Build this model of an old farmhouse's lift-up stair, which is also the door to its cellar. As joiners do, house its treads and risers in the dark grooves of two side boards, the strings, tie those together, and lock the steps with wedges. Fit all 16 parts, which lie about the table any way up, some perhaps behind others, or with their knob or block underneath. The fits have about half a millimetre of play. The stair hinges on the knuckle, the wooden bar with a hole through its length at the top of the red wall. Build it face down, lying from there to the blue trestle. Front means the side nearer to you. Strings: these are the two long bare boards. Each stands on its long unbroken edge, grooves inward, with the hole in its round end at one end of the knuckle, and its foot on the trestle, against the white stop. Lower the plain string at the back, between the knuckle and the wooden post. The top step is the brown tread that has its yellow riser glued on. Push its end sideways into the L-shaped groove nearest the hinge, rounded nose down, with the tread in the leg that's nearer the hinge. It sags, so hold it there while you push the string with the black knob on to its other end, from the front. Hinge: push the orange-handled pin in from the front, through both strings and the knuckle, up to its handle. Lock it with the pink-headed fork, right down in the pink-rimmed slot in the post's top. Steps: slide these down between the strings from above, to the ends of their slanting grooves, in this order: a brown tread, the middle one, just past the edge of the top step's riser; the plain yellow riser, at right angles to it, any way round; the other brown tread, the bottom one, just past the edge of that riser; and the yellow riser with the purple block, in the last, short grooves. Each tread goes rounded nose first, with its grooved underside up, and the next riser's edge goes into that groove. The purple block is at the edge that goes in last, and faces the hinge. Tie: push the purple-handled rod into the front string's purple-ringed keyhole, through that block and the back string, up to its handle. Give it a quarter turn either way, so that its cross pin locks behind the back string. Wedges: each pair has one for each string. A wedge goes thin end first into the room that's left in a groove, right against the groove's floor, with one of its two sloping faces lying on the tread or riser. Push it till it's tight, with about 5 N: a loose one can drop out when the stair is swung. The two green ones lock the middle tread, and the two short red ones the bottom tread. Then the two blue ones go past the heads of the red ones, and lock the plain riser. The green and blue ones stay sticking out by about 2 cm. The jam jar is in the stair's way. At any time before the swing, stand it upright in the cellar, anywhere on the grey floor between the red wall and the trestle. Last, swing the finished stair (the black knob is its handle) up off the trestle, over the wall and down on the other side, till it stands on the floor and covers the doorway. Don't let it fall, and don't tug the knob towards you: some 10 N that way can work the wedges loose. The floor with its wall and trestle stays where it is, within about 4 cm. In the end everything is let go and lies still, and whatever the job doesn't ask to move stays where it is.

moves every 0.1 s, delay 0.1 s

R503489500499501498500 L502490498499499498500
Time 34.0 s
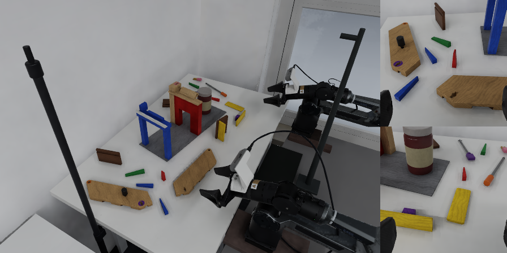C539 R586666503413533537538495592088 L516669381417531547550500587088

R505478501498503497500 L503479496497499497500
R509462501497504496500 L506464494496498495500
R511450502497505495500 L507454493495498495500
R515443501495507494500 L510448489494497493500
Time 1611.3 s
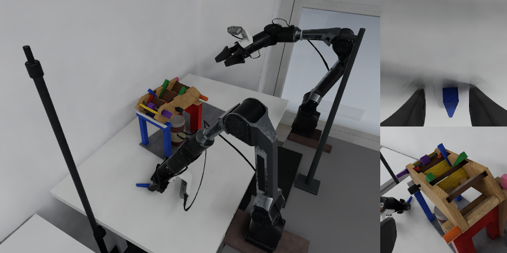C539 R530618487413534463472527592088 L463693400440580505492500400034

L497499497
L497499497
L497499498
L498499498
L499499498
hold
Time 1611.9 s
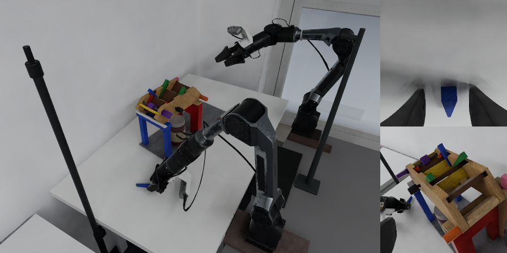C539 R530618487413534463472527592088 L462693399440580505493501400034

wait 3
L499499499499499500466
L500499499499499500466
L500500500499500500480
L500500500499500501490
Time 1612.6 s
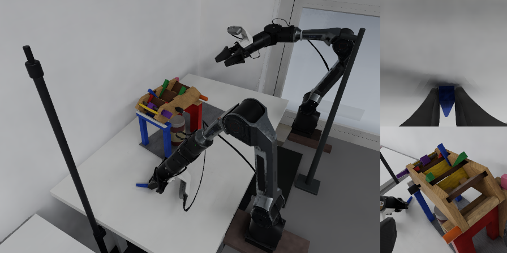C539 R530618487413534463472527592088 L462693399440580504494501400011

L500500500499500501490
L500500500499500500490
L501492500
L501485500
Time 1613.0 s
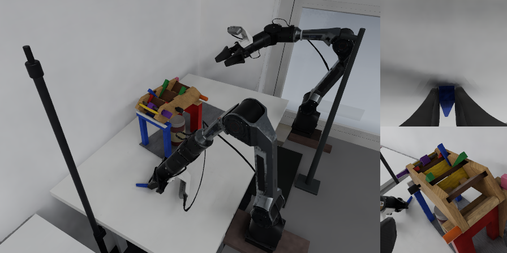C539 R530618487413534463472527592088 L462693399440580504495501400011

L501478500
L500472501
L499477502
L499484502
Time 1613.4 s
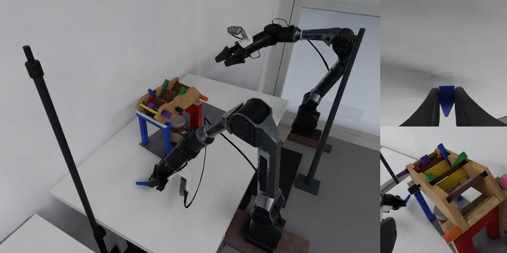C539 R530618487413534463472527592088 L462688398441581502496500400011

L499490503
L498491504501502502490
L498492504501502502490
L498492505501502502490
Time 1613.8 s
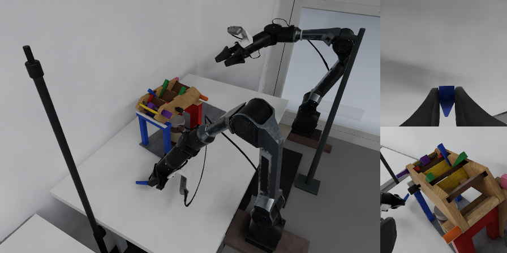C539 R530618487413534463472527592088 L462688398442581502496499400011

L498492505501503502490
L498492505501502502490
L499492505501502502490
L499492506501502502490
L498492505501502502490
L498492505501502502490
L498492505501502502490
L498492505501502502490
L498492504501502502490
L499493504501502502490
L499495503
L500496503
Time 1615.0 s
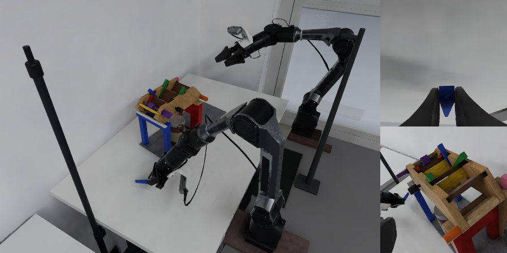C539 R530618487413534463472527592088 L462687398441581503496500400011

L500497503
L500497503
L500498503
L500498503
L500498503
L500498503
L500498503
L500498503
L500498503
L500499503
L500499503
R491500494502497497500 L498495502503497501490
R483501488503495495500 L497490501506493501490
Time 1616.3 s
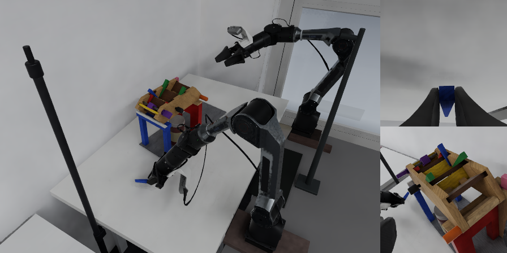C539 R530619486414534463471527592088 L462686398440580503495500400011

R473502481506492493500 L495485500509488501490
R469502477508491493500 L494483498511484500490
R475501482507493495500 L495487497509486500490
R475501481507494496500 L497488497510487499490
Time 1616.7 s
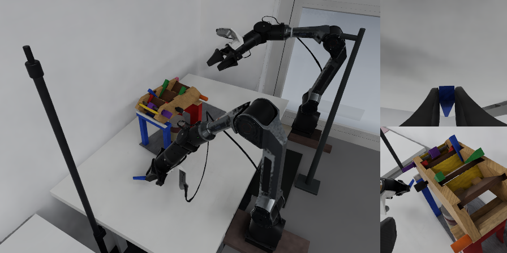C539 R522620480421542456464526590088 L461682398439579503505508400011

R473501479508495497500 L497488496510487499490
R471500478509495497500 L496487497511486500490
R470500476510496498500 L496485498512485500490
R470498476511497499500 L496484499513484499490
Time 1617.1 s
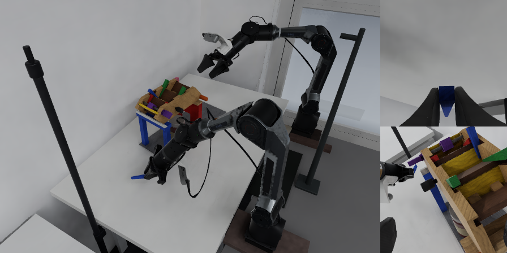C539 R513624471429551452458523588088 L460679397439579502519517403011

R477495482509498501500 L497486499512487499490
R479493484508499503500 L498485500513486499490
R479491484508499504500 L498483501515485499490
R484488491506501505500 L498480503518483498490
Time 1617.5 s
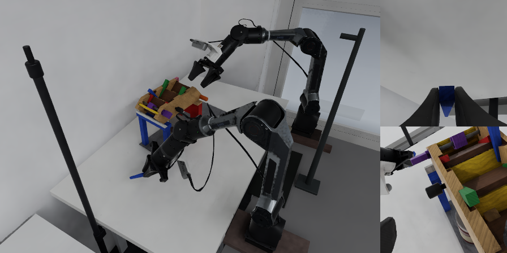C539 R505628462435559452453518586088 L460674395440580501536528411011

R491485498505502506500 L498479504519482498490
R497482504503503507500 L499479506520482497490
R497479507503503507500 L500479507520482497490
R497479507503503507500 L500478509521483497490
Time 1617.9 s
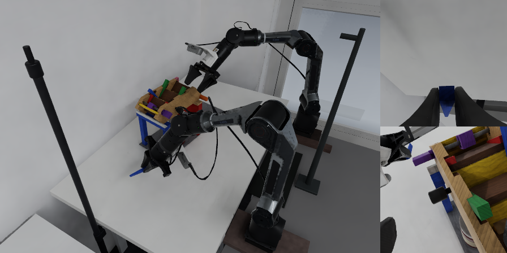C539 R503630459437560452452518586088 L461670394442582503552540424011

R497479507503503508500 L501477510522484498490
R498479507503503508500 L501475512522484498490
R498480507503503507500 L501474514523485497490
R498480507503503507500 L501473516524485497490
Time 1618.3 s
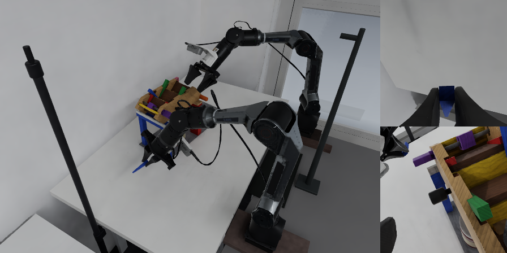C539 R503630459437560452451518586088 L463664395445583509566550444011

R498480507503504508500 L502472517524486497490
R497480507503504508500 L502471518525486497490
R497480507503504508500 L502469519525487497490
R497480508503504508500 L502467521526488496490
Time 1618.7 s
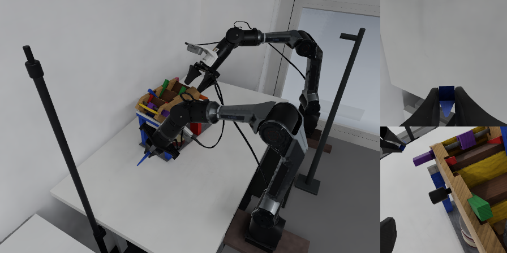C539 R503630459437561452451518586088 L466658399448584518576555466011

R497479508503504508500 L503465522526488496490
R497479508503504508500 L504463523527489496490
R497479508503504508500 L504461524527489496490
R497479508503504508500 L505459525528490496490
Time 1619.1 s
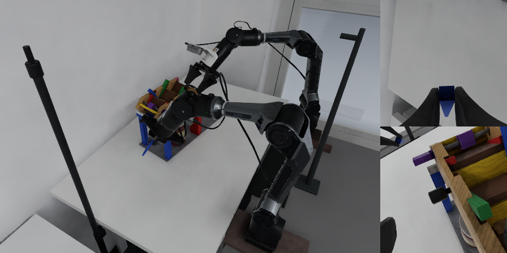C539 R503630459437561452451518586088 L470649404452581532584554490011

R497479508503504508500 L505457525529491496490
R498480507502503507500 L506454526529492495490
R499484504501502506500 L506453526529493495490
R499489502500501504500 L503463520522494497490
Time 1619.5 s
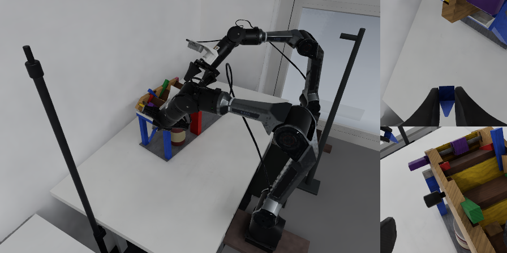C539 R503627461434559454453514587088 L474640410454576546587548507011

R499492502 L502466519521494497490
R499494501 L501468518520494497490
R500494500 L501467518520495497490
R500494501 L499471515518495498490
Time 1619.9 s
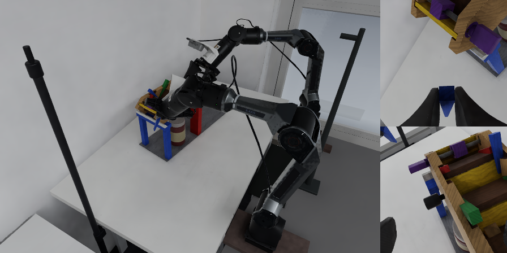C539 R503627461433559455453514587088 L477633414456571555589542517011

R499494500 L498474514516495498490
R499494501 L497476514516495498490
R500494501 L496477513515496498490
R500494500 L496478513514496498490
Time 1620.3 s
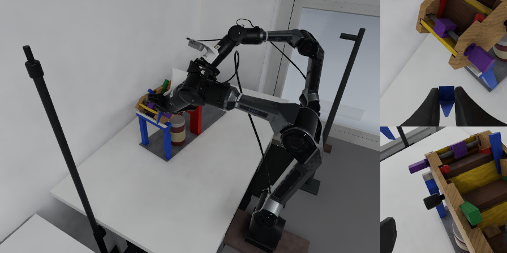C539 R503627461433559455453513587088 L479628417458567561590536523011

R499494500 L496478512514496499490
R499494500 L496479512514495499490
R500494501 L496479512514495499490
R500494501 L495481511513496499490
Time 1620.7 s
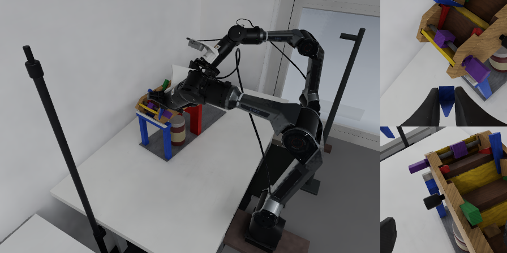C539 R503627461433559455453513587088 L481626419459565564591532527011

R499494500 L493483510511496500490
R499494500 L492484509510497501490
R500494500 L492485508509497501490
R499494501 L492486508509497501490
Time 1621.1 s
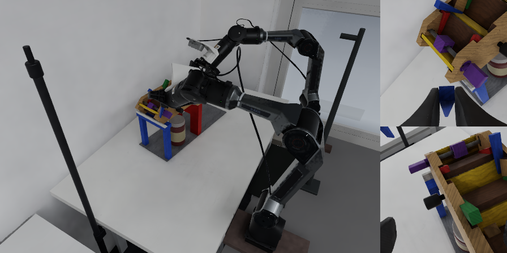C539 R503627461433559455453513587088 L481625419459564565591531528011

R499494501 L493486508509497501490
R499494501 L492487508508497501490
R499494500 L492487508508497501490
R499494500 L492487508508497501490
R500494501 L492488508508497501490
R500494501 L492488508508497501490
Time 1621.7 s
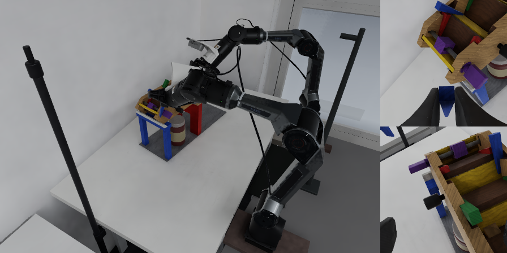C539 R503627461433559455453513587088 L481625419459563565591530528011

R499494500 L492488507508497501490
R499494501 L492488507508497501490
R499494501 L492488507508497501490
R500494500 L492488508508497501490
R500494500 L492488508508497501490
R499494501 L492489507507497501490
R499494501 L492490506507497501490
R500494500 L492491506507497501490
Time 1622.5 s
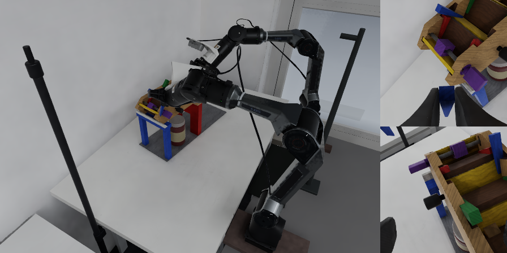C539 R503627461433559455453513587088 L481624420459563566591530528011

R500494500 L492491506507497501490
R499494501 L492491506506497501490
R499494501 L492492505506497501490
R500494500 L492492505506497501490
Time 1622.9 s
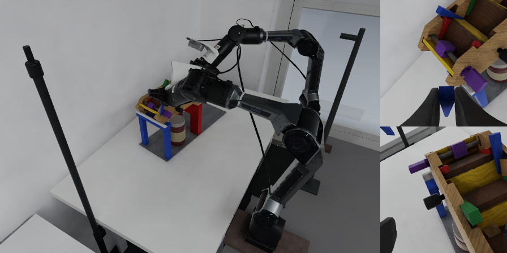C539 R503627461433559455453513587088 L481624420459562567591530529011

R499494500 L492492505506497501490
R499494501 L492492505506497501490
R499494501 L492492505506497501490
R499494500 L492492505506497501490
R499494501 L493492505506497501490
R499494501 L494494505505498501490
R499494501 L496497503503499501490
R500494500 L497498502
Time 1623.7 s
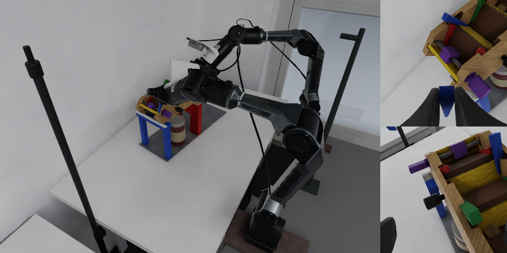C539 R503627461433559455453513587088 L480622421457559568590529531011

R500494500 L497499502
R499495500 L497499502
R499495500 L497500502
R500496500 L497500502
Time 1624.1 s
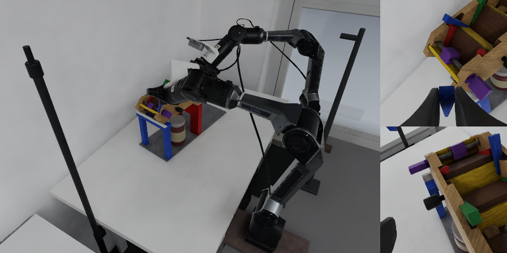C539 R503626461432558455453513587088 L480622421457559568590529532011

R500496500 L497500502
R499496500 L497500502
R500496500 L497500502
R500496500 L498500502
R500496500 L499501501
R500496500
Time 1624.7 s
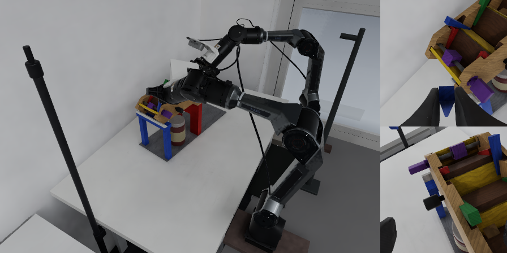C539 R503626461432558455453513587088 L479622422456558569590530532011

R500496500
R500497500
hold
hold
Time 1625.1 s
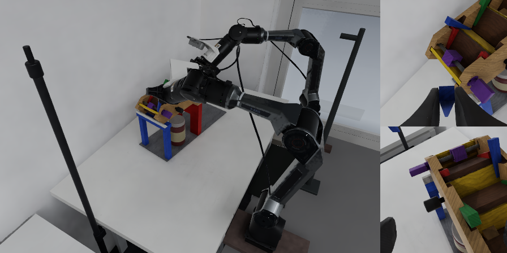C539 R503625461432557455453512587088 L479621422456558569590530532011

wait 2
L502494505506498495490
L505486510512496490490
L505483513516493486490
L504481514518492484490
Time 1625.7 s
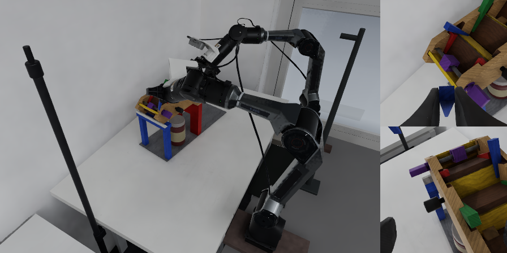C539 R503625461432557455453512587088 L480620423457556571590522536011

L502485513517491483490
L500488514516491483490
L498492514515491482490
L497496514514490482490
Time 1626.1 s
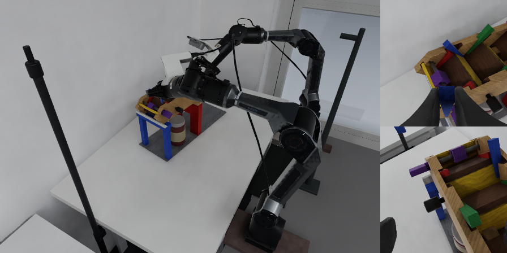C539 R503625461432557455453512587088 L480617428459551576587496550011

L496499514513490481490
L495502514512490481490
L495504514512490481490
L496504513512489481490
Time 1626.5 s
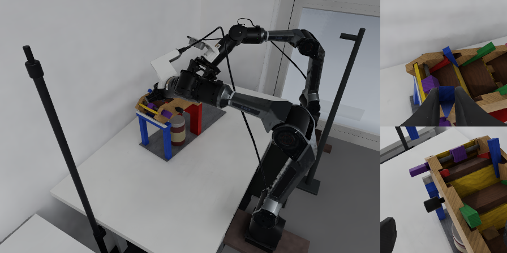C539 R503625461432557455453512587088 L478620433460550577576472558011

L496504513511489481490
L497505513511490481490
L500503510507494487490
L501501508507495490490
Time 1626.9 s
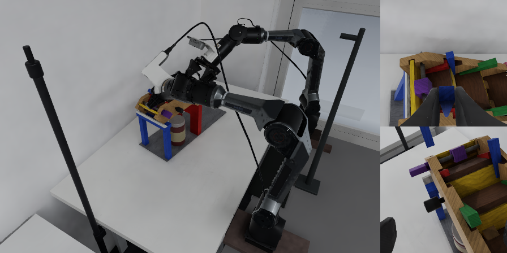C539 R503625461432557455453512587088 L476622436459550577562453563011

L503500508506496492490
L503501508506495491490
L504502507504497493490
L506504506502499495490
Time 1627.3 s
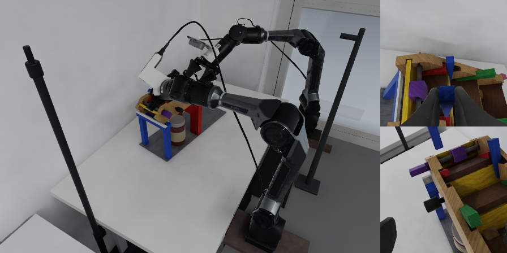C539 R503625461432557455453512587088 L475623439459549577553444564011

L508504505
L509504506
L508503505
L508500504
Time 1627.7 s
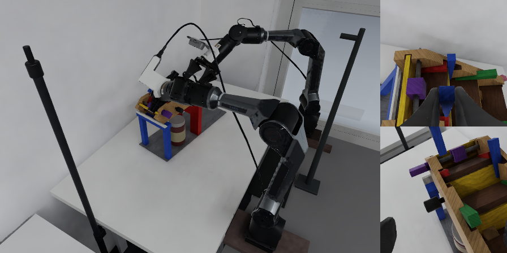C539 R503625461432557455453512587088 L476625440459549577550441564011

L507498502
L507497502
L507497502
L507497502
L507497501
L507497501
L507497501
L507497501
L507497501
L507497501
L506496501
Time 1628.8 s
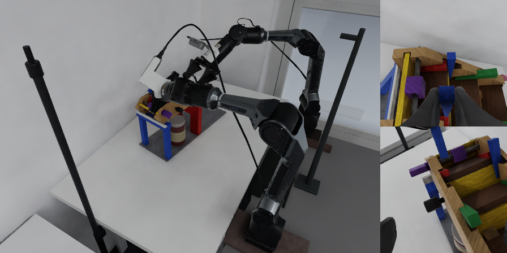C539 R503625461432557455453512587088 L476626441459549577549441564011

L505496501
L504496500
L504496500
L504496500
L504496500
L504496500
L504497500
L503497499
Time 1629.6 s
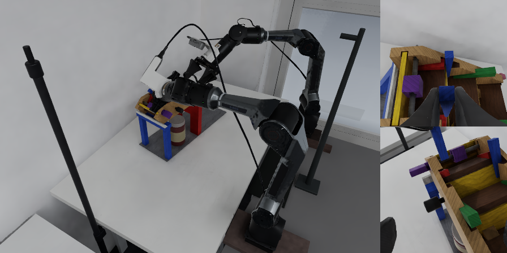C539 R503625461432557455453512587088 L477625441460549577550441563011

L502498499
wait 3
L502501500
L503502501
L503504502
L503505503
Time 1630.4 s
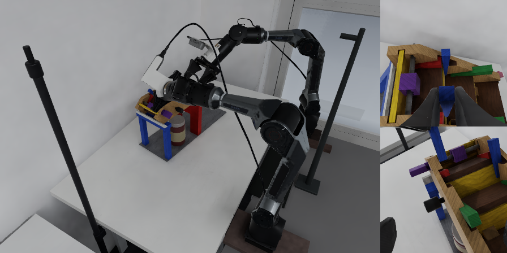C539 R503625461432557455453512587088 L478625441461549578550441563011

L501503502
hold
hold
L498500500
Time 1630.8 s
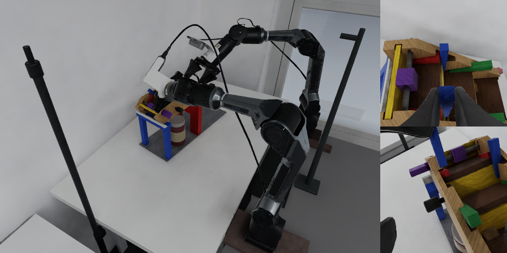C539 R503625461432557455453512587088 L479626442461550578551441563011

L498500500
hold
hold
hold
